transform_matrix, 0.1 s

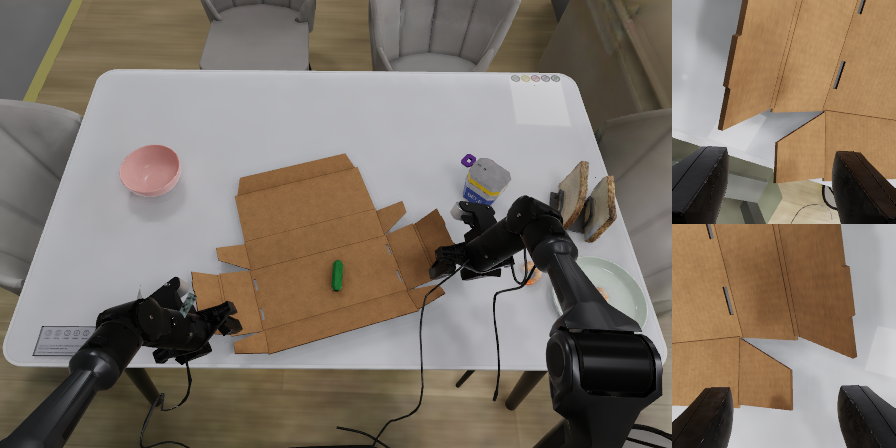R 345 -233 87, 2 36 -93, 7 -93 -36, 51. L 230 191 83, 18 -32 -93, 44 -82 37, 51. Camera -3 -5 896, 49 -1 -87, -1 -100 1
right matrix: 0.998 0.066 0.017 0.345 0.056 -0.930 0.363 -0.233 0.040 -0.361 -0.932 0.087; gripper: 0.051
left matrix: 0.881 0.435 0.183 0.230 0.472 -0.820 -0.324 0.191 0.009 0.373 -0.928 0.083; gripper: 0.051

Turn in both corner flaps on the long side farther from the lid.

right matrix: 0.997 0.073 -0.016 0.336 0.074 -0.922 0.380 -0.229 0.014 -0.380 -0.925 0.095; gripper: 0.050
left matrix: 0.888 0.432 0.155 0.223 0.458 -0.814 -0.358 0.182 -0.029 0.389 -0.921 0.094; gripper: 0.050
